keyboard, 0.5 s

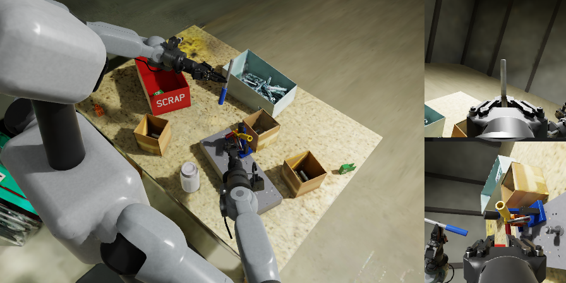R 72 885 685, -4 26 96, 14 96 -26, 27. L 48 730 836, 90 10 -42, -38 -30 -88, 12. Camera 1045, 0 79 61, 100 0 0

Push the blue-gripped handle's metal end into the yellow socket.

R> z2 L> d19 r57 s104 k32 e1 j4 x12
